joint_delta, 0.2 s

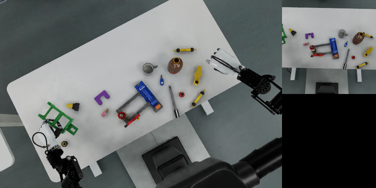R joints 36 -82 51 105 -103 18 6, 408 -352 254, 4 37 -93, 93 32 17, 27, tips -67 133 179, -67 175 195, -65 125 143, -84 131 131, -103 137 120. L joints -45 40 -25 -43 60 11 2, 557 429 74, 52 -58 -63, 81 56 16, 15, tips 39 116 195, 42 166 209, 45 124 155, 66 127 146, 87 134 139. Camera 343 54 1395, 9 -5 -99, -48 -88 0

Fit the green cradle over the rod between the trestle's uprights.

R500500500500500500500502t500500500i500499500 L499502499495500501503485
